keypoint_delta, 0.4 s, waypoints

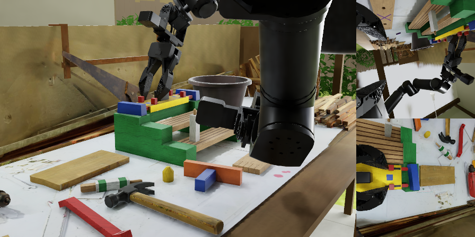R -79 212 1136, -29 89 -36, -79 -1 61, 43. L 182 163 887, 11 -9 99, 18 -98 -11, 92. Camera 351, 0 23 97, 100 0 0

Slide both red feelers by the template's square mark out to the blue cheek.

R485496496522499499516499473 L500500500500496499499504500
